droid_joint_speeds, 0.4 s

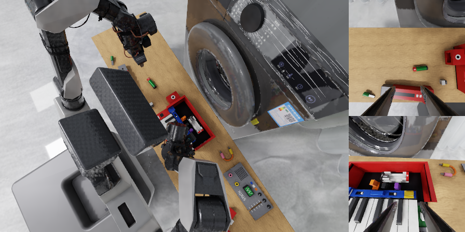R joints 55 114 -44 -18 -39 38, 271 -83 417, 48 2 -88, 3 -100 0, 36. L joints -2 92 -58 32 0 2, 284 325 490, 1 0 -100, -6 -100 0, 40. Camera 186 -105 1167, 13 19 -97, 83 -56 0

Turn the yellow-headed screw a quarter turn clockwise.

[-0.21, 0.04, -0.68, 1.02, 0.46, 0.06, 0.58, 0.00, 0.00, 0.00, 0.00, 0.00, 0.00, 0.54]
